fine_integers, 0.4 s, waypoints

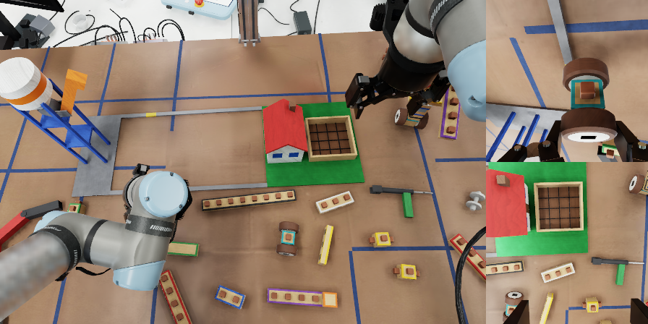R 502 -246 335, 2 -4 -100, 1 -100 4, 87. L 440 299 94, 27 52 -81, -96 15 -22, 51. Camera 192 -19 828, 41 5 -91, 0 -100 -5
50196,-24570,33481,30993,144,285,8737,43996,29914,9389,-17153,18676,2871,5130

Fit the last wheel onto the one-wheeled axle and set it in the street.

50197,-24569,33489,30993,144,288,8746,48473,29194,9668,-22485,14639,-1422,1121
